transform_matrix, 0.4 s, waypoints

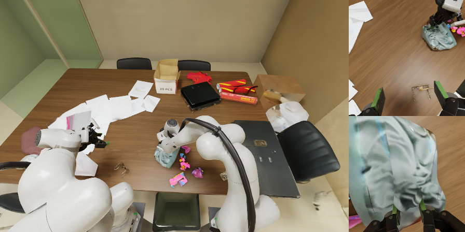R 506 98 83, 7 16 -98, 30 94 17, 36. L 372 456 373, 47 -39 -79, -63 -78 0, 88. Camera -91 -12 1187, 63 4 -77, 6 -100 -1
right matrix: -0.952 0.298 0.066 0.506 0.305 0.939 0.160 0.098 -0.015 0.172 -0.985 0.083; gripper: 0.036
left matrix: 0.613 -0.631 0.474 0.372 -0.496 -0.775 -0.391 0.456 0.615 0.005 -0.789 0.373; gripper: 0.088

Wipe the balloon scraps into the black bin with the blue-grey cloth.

right matrix: -0.731 0.670 0.129 0.614 0.682 0.723 0.112 0.085 -0.018 0.169 -0.985 0.082; gripper: 0.000
left matrix: 0.614 -0.632 0.473 0.372 -0.497 -0.775 -0.391 0.456 0.613 0.005 -0.790 0.373
